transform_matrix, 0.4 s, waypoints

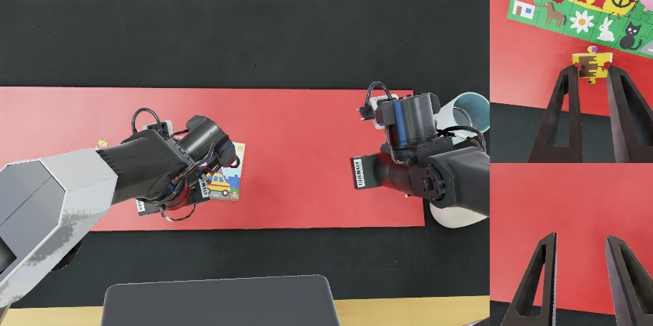R 293 -275 83, 25 3 -97, 15 -99 1, 30. L 256 37 38, 2 -2 -100, 18 -98 2, 18. Camera 150 -3 852, 19 -9 -98, -4 -100 8
right matrix: 0.956 0.149 0.253 0.293 0.147 -0.989 0.027 -0.275 0.254 0.011 -0.967 0.083; gripper: 0.030
left matrix: 0.983 0.182 0.020 0.256 0.183 -0.983 -0.020 0.037 0.016 0.024 -1.000 0.038; gripper: 0.018

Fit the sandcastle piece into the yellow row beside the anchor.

right matrix: 0.956 0.147 0.255 0.293 0.146 -0.989 0.026 -0.275 0.256 0.012 -0.967 0.082; gripper: 0.029
left matrix: 0.514 0.858 0.016 0.267 0.858 -0.514 -0.010 0.041 0.000 0.019 -1.000 0.035; gripper: 0.016
